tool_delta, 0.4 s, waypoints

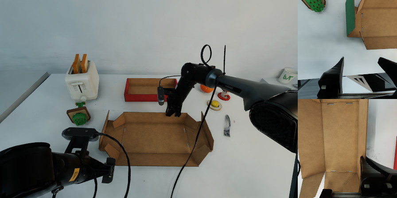R 98 436 375, -25 97 -3, 0 3 100, 2. L -153 398 132, 4 94 33, 100 -2 -6, 98. Camera 512, 1 68 73, 100 -2 0

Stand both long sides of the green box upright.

R500500500500500500498 L473498567502500503501
